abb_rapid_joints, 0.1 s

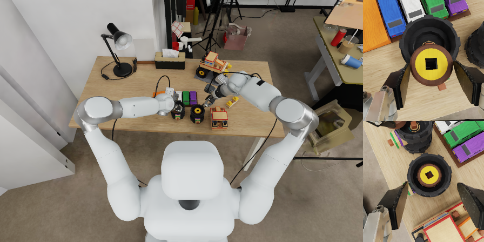R joints 69 62 -119 80 100 -24 -40, 608 -94 187, 23 45 -86, 89 -46 0, 61. L joints -63 -65 107 -98 -151 18 -31, 609 77 123, 49 -14 -86, -27 -96 0, 51. Camera -171 20 1177, 55 2 -84, 2 -100 -1
T_ROB_R: MoveAbsJ [69.1,61.9,-119.2,79.9,99.6,-24.0,-39.5], vmax, fine, tool0;
T_ROB_R: g_MoveTo 60.5;
T_ROB_L: MoveAbsJ [-62.6,-65.0,106.8,-98.0,-151.0,17.9,-30.7], vmax, fine, tool0;
T_ROB_L: g_MoveTo 51.0;

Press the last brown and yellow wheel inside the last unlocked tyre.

T_ROB_R: g_MoveTo 61.1;
T_ROB_L: MoveAbsJ [-58.7,-66.1,104.4,-91.9,-148.3,20.7,-28.9], vmax, fine, tool0;
T_ROB_L: g_MoveTo 37.8;
